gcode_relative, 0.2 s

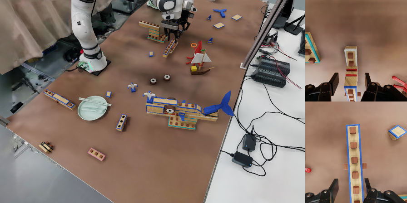R 425 -113 115, 3 -9 -100, -100 -2 -3, 52. L 420 22 98, 1 -52 -85, 100 3 -1, 52. Camera 838 -1160 901, -28 50 -82, 88 48 -1

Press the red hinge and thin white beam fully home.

T1 G91 G1 X-0.7 Y17.5 Z-16.7 A1.6 B0.3 C0.4 S51.9
T2 G91 G1 X-0.9 Y-6.9 Z-19.6 A0.0 B-0.1 C0.8 S52.6
